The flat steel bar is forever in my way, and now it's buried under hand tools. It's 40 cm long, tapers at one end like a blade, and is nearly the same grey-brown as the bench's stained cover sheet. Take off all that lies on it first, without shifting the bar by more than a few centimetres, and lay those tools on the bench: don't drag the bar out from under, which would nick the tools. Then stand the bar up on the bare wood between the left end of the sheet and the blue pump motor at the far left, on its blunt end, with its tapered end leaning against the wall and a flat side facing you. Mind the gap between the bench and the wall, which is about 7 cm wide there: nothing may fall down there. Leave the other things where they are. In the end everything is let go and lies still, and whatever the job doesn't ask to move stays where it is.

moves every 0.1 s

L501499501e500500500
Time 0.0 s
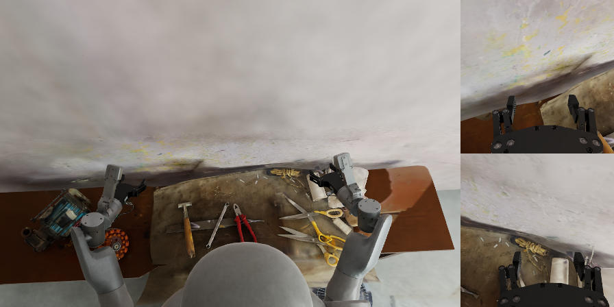C565 R573763354473556578595500533070e567760237 L409767348518559579597501477070e418759227

L505498504501501500500e499500502
L511496509503502499500e498499503
L517494514504503499500e496499505
L522493516504503499500e495499507
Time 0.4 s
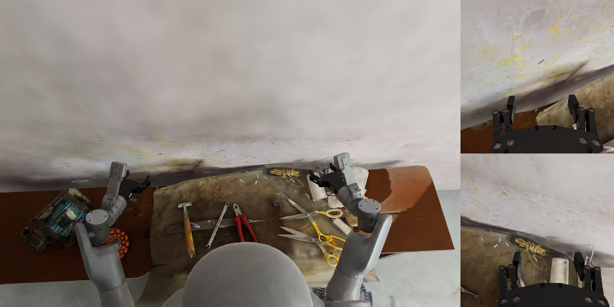C565 R573763354473556578595500533070e567760237 L414765352521555581597501474070e417758228

L527491519505503498500e494498509
L531490520505504497500e493498510
L534491520505504497500e492497511
L536491520505503496500e492497512
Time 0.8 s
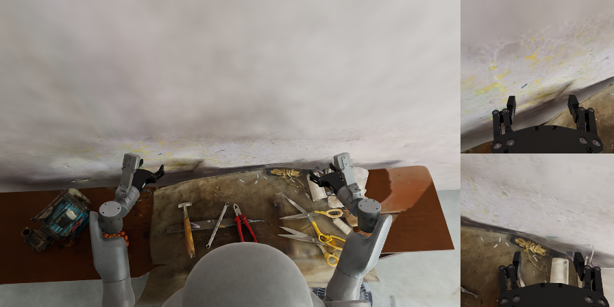C565 R573763354473556578595500533070e567760237 L427761361527547584595499470070e414757232

L539494519504503495500e492496512
L539496517503502495500e491496513
L539500514501501495500e490495513
L538505511499500494500e490494514
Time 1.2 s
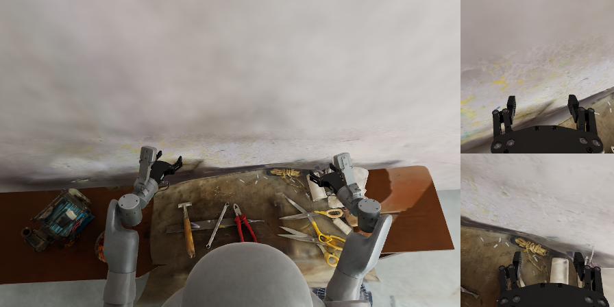C565 R573763354473556578595500533070e567760237 L443760368532542585595491469070e411756237

L535511507497499494500e490494514
L532518503494498495500e490493514
L528524500492497497500e490493514
L523530496490496498500e490492514
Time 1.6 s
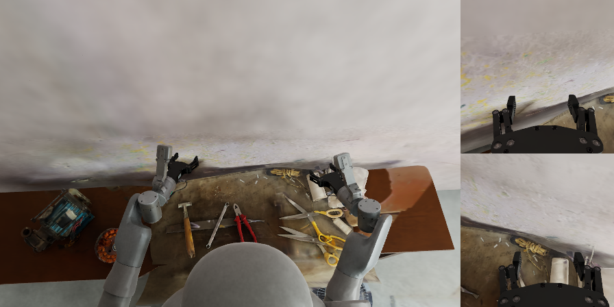C565 R573763354473556578595500533070e567760237 L455768369532547582595480475070e407753242

L519536491488495499500e490492512
L513541486487494500500e490492511
L507545481485493502500e490491511
L500548476484493504500e490491510
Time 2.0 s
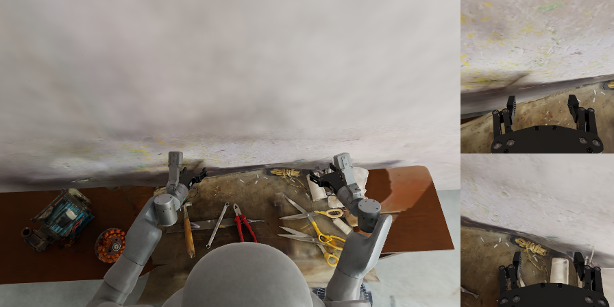C565 R573763354473556578595500533070e567760237 L460786362524564573596476490070e403750247

L496547473484494506500e491491510
L490547470483494507500e491492509
L486543468484493508500e492492508
L483539467485493508500e493493507
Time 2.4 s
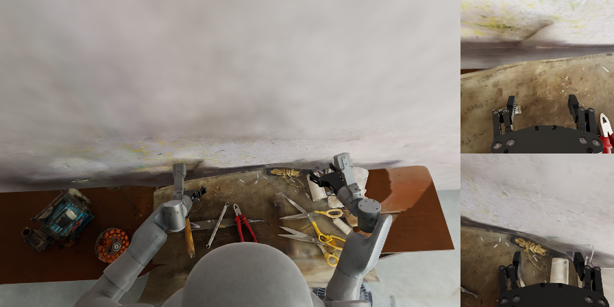C565 R573763354473556578595500533070e567760237 L456805349511581557599484505070e400747250

L483535467486495508500e493493506
L481530469487495508500e494494505
L482524473489496508500e495495504
L484517478492497507500e496495504
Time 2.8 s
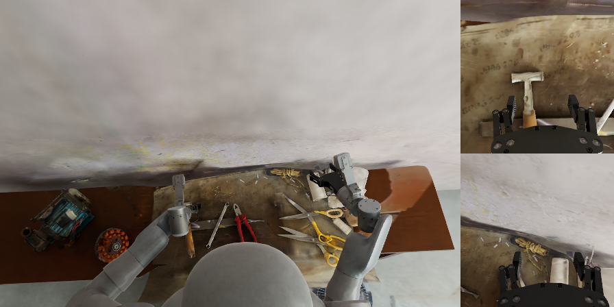C565 R573763354473556578595500533070e567760237 L450817336498591542599496514070e398745252

L488512484494498505500e496496502
L492507491496499503500e498498501
L496502497e499499500
L498500499
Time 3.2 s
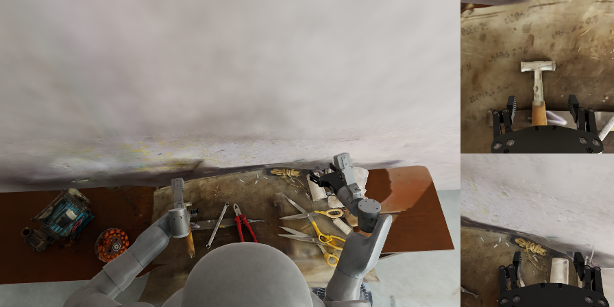C565 R573763354473556578595500533070e567760237 L448820333495593537599500515070e397744252

hold
hold
hold
L498511500500501500464
L498519501500501500464
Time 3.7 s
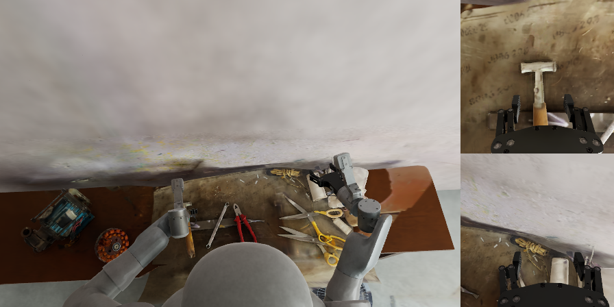C565 R573763354473556578595500533070e567760237 L447822333495593538599500514049e397744252

L497521499500501500476
L500515499500501500494
L500513498
L502511499
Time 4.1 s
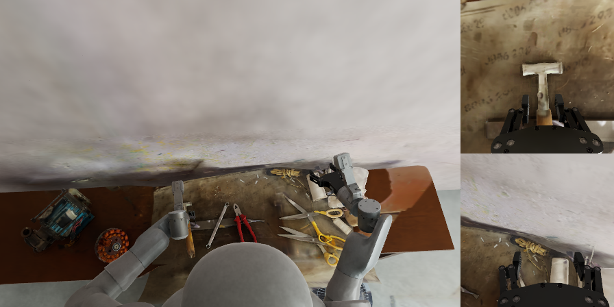C565 R573763354473556578595500533070e567760237 L446828333495592538599500514035e398745252

L501510499
L501509499
L501508499
L502508499
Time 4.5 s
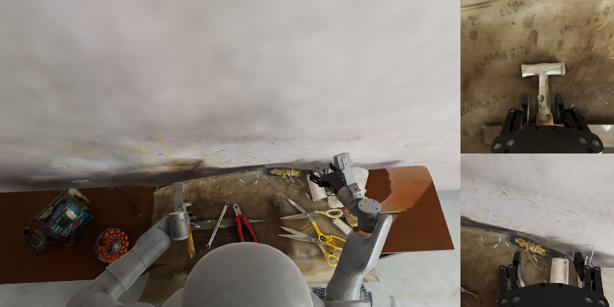C565 R573763354473556578595500533070e567760237 L446831333495592538599500514035e399746252

L502508499
L502507499
L501504499
L501502499
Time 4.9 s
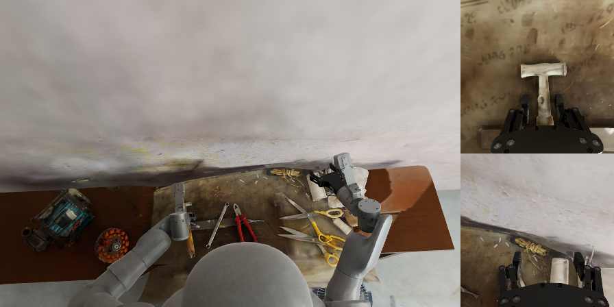C565 R573763354473556578595500533070e567760237 L446833333495593538599500514035e400746252

hold
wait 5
L500500500500500500466
L500500500500500500466
L500500500500500500478
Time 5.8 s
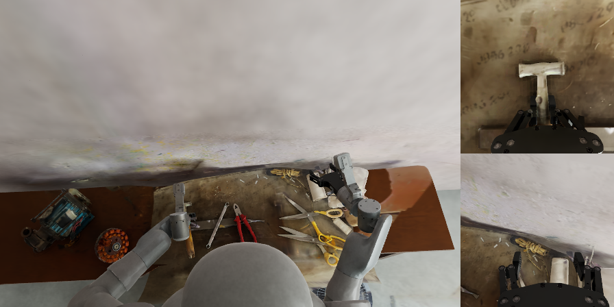C565 R573763354473556578595500533070e567760237 L447833333495593538599500514015e400746252

L500500500500500500486
L500500500500500500486
L500500500500500500486
L500482500
L500464500
L487459504
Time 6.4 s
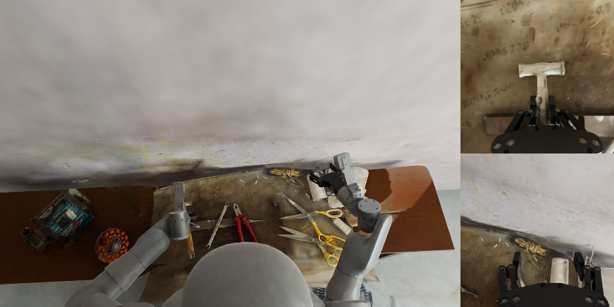C565 R573763354473556578595500533070e567760237 L447825332495593537599500513015e397744252

L474463506
L477478505
L491491504
L499498501
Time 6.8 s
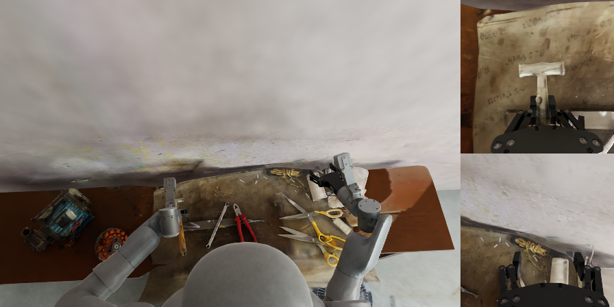C565 R573763354473556578595500533070e567760237 L440818333495593537599500514015e391740250

L499498501
L499498501
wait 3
L485499502501502500490
L470500503502504500490
L465500503503503501490
L467503501502503501490
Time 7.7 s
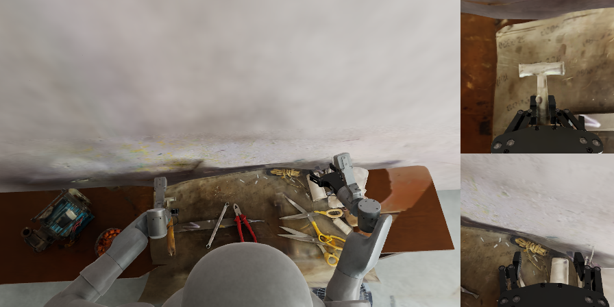C565 R573763354473556578595500533070e567760237 L432817334497592540600499509015e387736248

L465504501503504500490
L465504501503503501490
L472512499501502502490
L481519499
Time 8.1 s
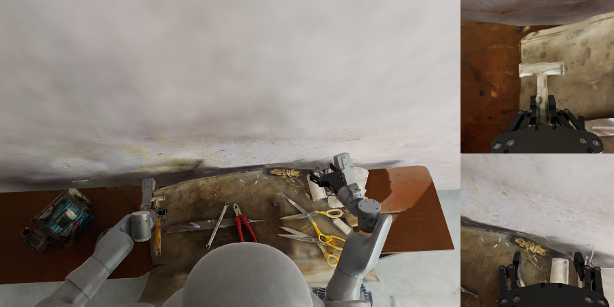C565 R573763354473556578595500533070e567760237 L420820335499590544600500504015e381730244

L489515498
L495515498
L500517499
L501518498
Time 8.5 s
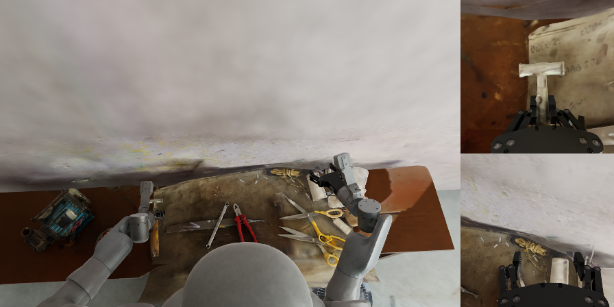C565 R573763354473556578595500533070e567760237 L417826335498590544600500504015e382731245

L501511498
L501509498
L501510499
L502511498
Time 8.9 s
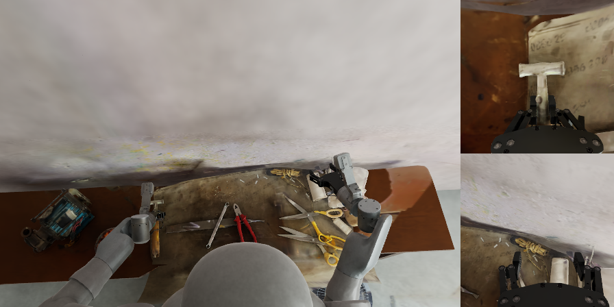C565 R573763354473556578595500533070e567760237 L417829335498590544600500504015e383733245

L502509499
L502508499
L501508499
L501508499
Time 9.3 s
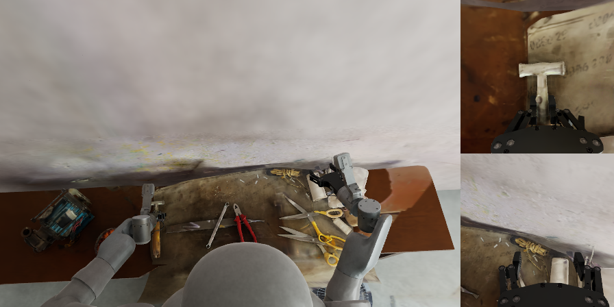C565 R573763354473556578595500533070e567760237 L417832335498590544600500504015e384734245

L501506499
L502503499
L502502499
L501501499
L501501499
L501501499
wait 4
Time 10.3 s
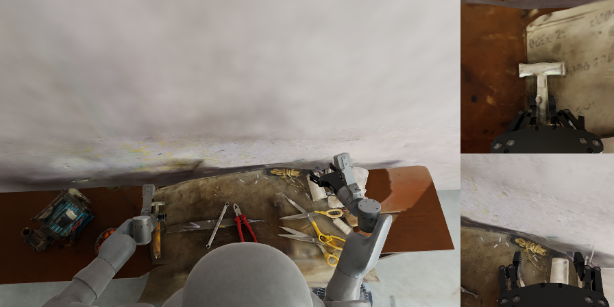C565 R573763354473556578595500533070e567760237 L417833334498590543600500504015e385734246

L500501500501501500518
L500501500501501500518
L499501499500500500515
hold
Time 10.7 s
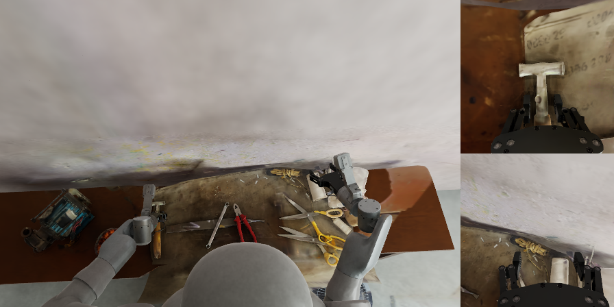C565 R573763354473556578595500533070e567760237 L418833335499590544600500503031e385734245

hold
hold
hold
L500480500499503500500
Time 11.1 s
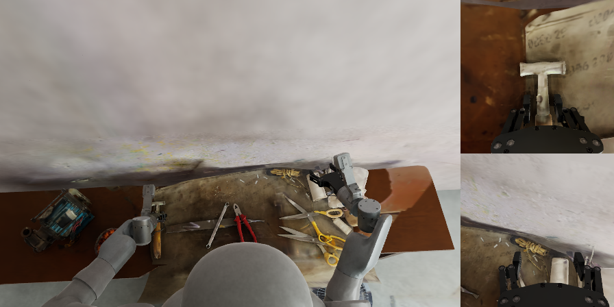C565 R573763354473556578595500533070e567760237 L418833334499590543600500502031e384734245

L500461500499506500500
L512455500501509500500
L526461494501511500500
L535479490500509500500
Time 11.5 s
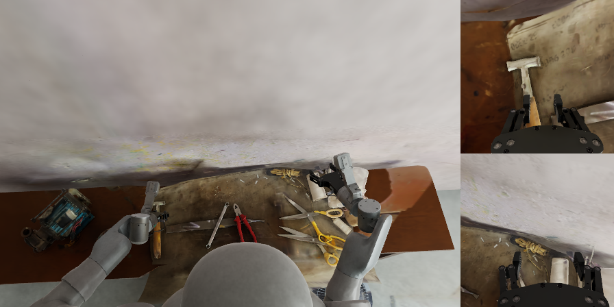C565 R573763354473556578595500533070e567760237 L424818332504590542599500490031e380728244

L535493490500507500500
L538500488500506499500
L538500489500506500500
L538502487499506500500
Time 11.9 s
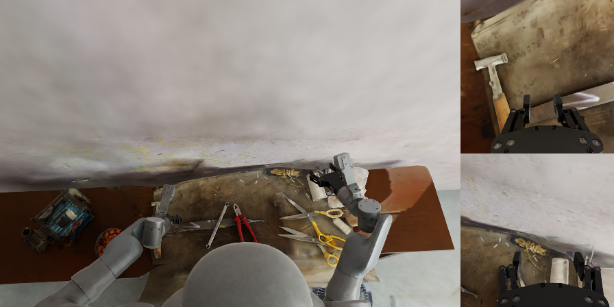C565 R573763354473556578595500533070e567760237 L438818327507591542598501482031e382731245

L539501488500507499500
L538501488500507499500
L537501487499506499500
L538501487499506499500
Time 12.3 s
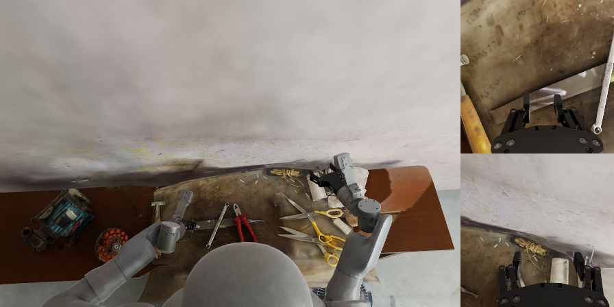C565 R573763354473556578595500533070e567760237 L452818322511591540596500473031e387736247

L538501488500506500500
L538501488500506500500
L535500489500506499500
L524499493500504499500
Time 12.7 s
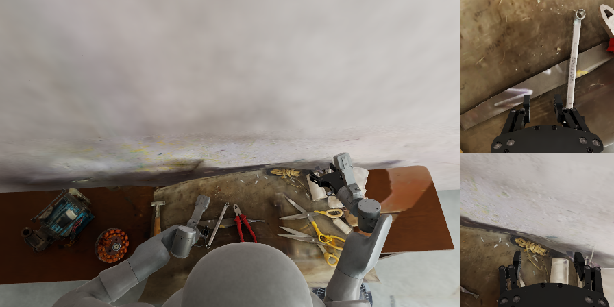C565 R573763354473556578595500533070e567760237 L465819318514591539594500466031e392741249

L519499495500503500500
L518500495500503500500
L518500495500503499500
L513499497
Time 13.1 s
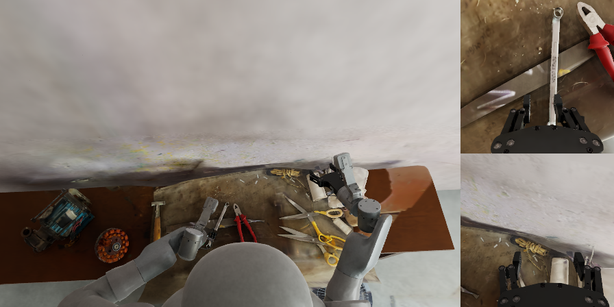C565 R573763354473556578595500533070e567760237 L472819316516591538593499463031e395744250

L511499498500502500500
L510499498
L508499499501502500500
L508499500
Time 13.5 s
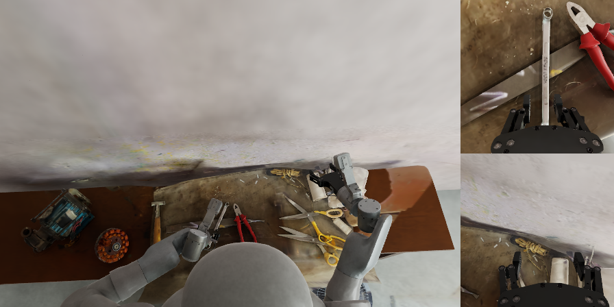C565 R573763354473556578595500533070e567760237 L475820315516591537592500460031e397745251

L508499499
L508499499500501500500
L506499499
L504499501
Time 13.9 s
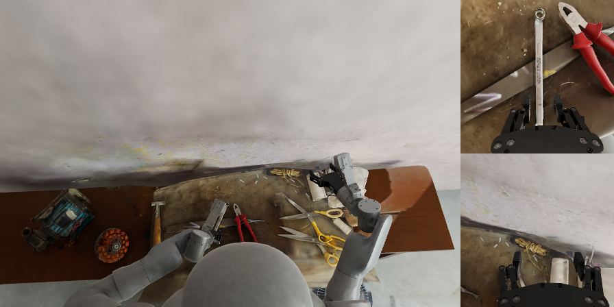C565 R573763354473556578595500533070e567760237 L477820314517591537591500459031e399746251

L502499501
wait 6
L499510500500501500495
L497519499500501500495
L496517499
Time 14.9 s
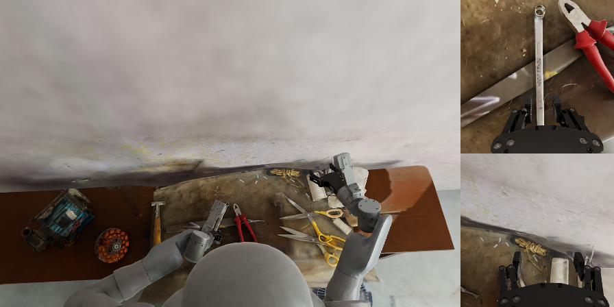C565 R573763354473556578595500533070e567760237 L477824314517591537591500459027e399746251

L498514499
L500513499
L500513499
L500508499
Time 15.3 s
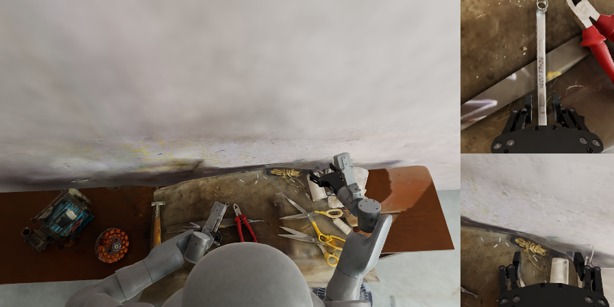C565 R573763354473556578595500533070e567760237 L477828314517591537591500459027e400746252

L500507499
L500507499
L500508498
L500508499
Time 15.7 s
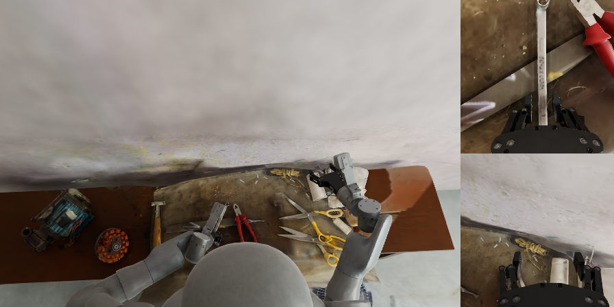C565 R573763354473556578595500533070e567760237 L477831314517591537591500459027e400747252

L500508499
L500507499
L500504499
L500502499
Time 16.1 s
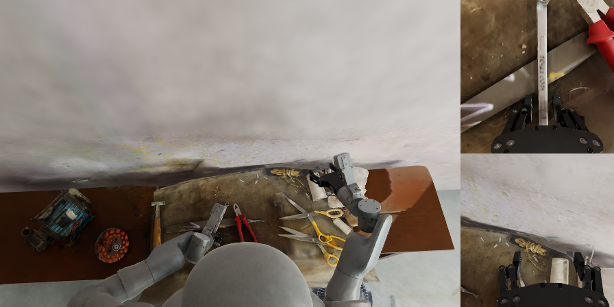C565 R573763354473556578595500533070e567760237 L477833314517591537591500459027e401747252

hold
hold
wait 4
L500500500500500500473
L500500500500500500473
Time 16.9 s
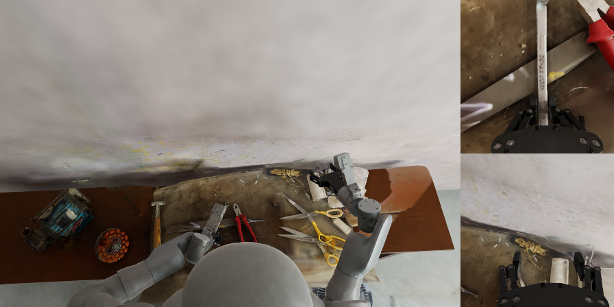C565 R573763354473556578595500533070e567760237 L477833314517591537591500459013e401747252

L500500500500500500485
L500500500500500500491
L500500500500500500491
L500500500500500500491
L500482500
L500464500
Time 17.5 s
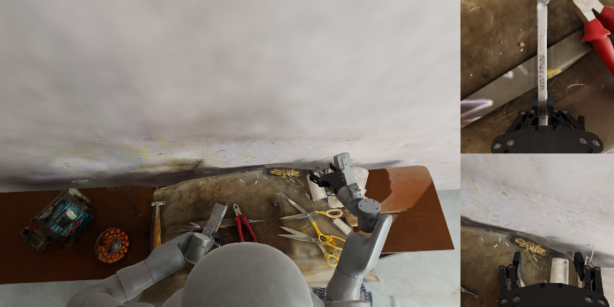C565 R573763354473556578595500533070e567760237 L477829313517592536591500458010e399746251

L488459497
L476464493
L480481495
L492494499
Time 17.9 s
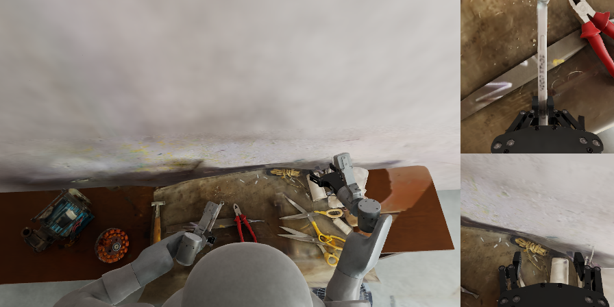C565 R573763354473556578595500533070e567760237 L471818311517591537591500458010e393742249

hold
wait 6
R489509495498500499500 L495500498500506500491
R478517489496500499500 L491500496500513500491
R480514490 L490499499500509501491
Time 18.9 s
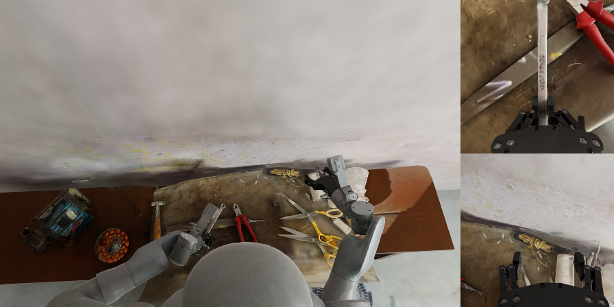C565 R569767352473559576595500533070e564760234 L469818310521591535586499449010e389738249

R481515490497500499500 L490499500500509501491
R477519489497500498500 L491499497500513501491
R475518488496499500500e494499483 L488500498500511502491
R476518488496499500500e496499484 L489499498500511501491
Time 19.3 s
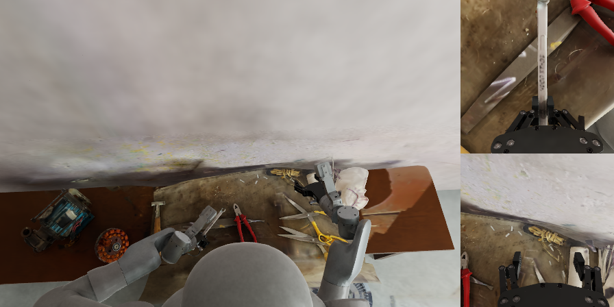C565 R560773348475562574595500532070e560760229 L466818308525592530577500436010e385732250

R475521487496499498500 L489499497500514500491
R476519488496500499500 L488499499500512501491
R475518488496500500500 L488499500501511501491
R474520487496500499500 L488500498500513501491
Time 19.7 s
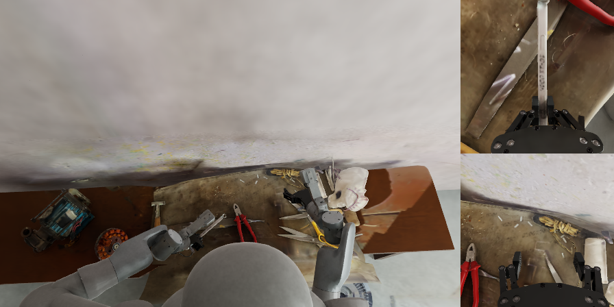C565 R551781343476567570595500532070e556760223 L462817306531592524563499423010e381726251

R476518487496499499500e497497486 L488500498500511502491
R475518487496499499500e500497487 L488499500501511501491
R475520487496499498500 L489500497500513500491
R475518488496499500500 L488500499500511501491
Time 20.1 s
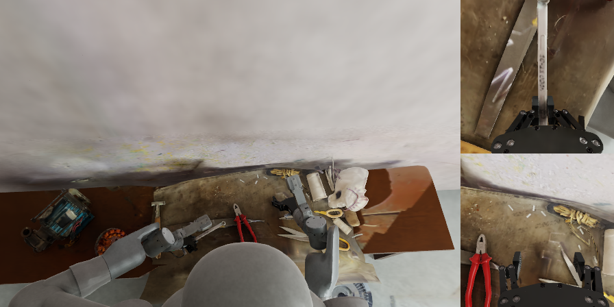C565 R542788338477571567594499533070e553759218 L458818304534592518548500413010e378720252

R476518487496500500500 L489500500500511501491
R474521486496500499500e495497489 L490501499500513501491
R475519487496500499500e500498491 L490501499500511501491
R476519487496499499500 L492502499500512501491
